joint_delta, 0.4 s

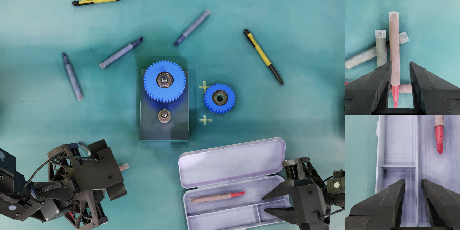R joints 49 4 63 62 -28 -29, -174 -204 16, -13 67 -73, 98 19 -1, 16. L joints -32 7 36 33 39 -80, -131 128 43, 17 -36 -92, -91 -41 -1, 17. Camera -160 5 804, 21 -2 -98, 0 -100 2

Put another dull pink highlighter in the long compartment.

R494504502498501506499 L508499501499499502499
